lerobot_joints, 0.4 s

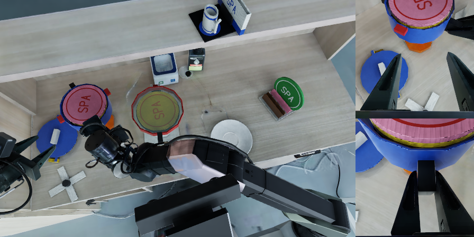R joints 58 149 -114 -14 -41 8, 418 149 131, 81 27 -52, 30 -95 -3, 16. L joints 9 92 -43 -22 -46 33, 392 278 222, 62 -61 -50, -71 -70 -1, 50. Camera 140 0 792, 34 -12 -93, -32 -95 0
{"right_j1.pos": 58.3, "right_j2.pos": 149.0, "right_j3.pos": -113.8, "right_j4.pos": -14.2, "right_j5.pos": -40.7, "right_j6.pos": 8.2, "right_grip.pos": 15, "left_j1.pos": 9.4, "left_j2.pos": 92.1, "left_j3.pos": -43.1, "left_j4.pos": -22.3, "left_j5.pos": -46.1, "left_j6.pos": 32.7, "left_grip.pos": 48}

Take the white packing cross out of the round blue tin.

{"right_j1.pos": 56.7, "right_j2.pos": 156.1, "right_j3.pos": -110.3, "right_j4.pos": -22.5, "right_j5.pos": -38.9, "right_j6.pos": 7.2, "right_grip.pos": 0, "left_j1.pos": 9.4, "left_j2.pos": 92.1, "left_j3.pos": -43.1, "left_j4.pos": -22.3, "left_j5.pos": -46.1, "left_j6.pos": 32.7, "left_grip.pos": 49}
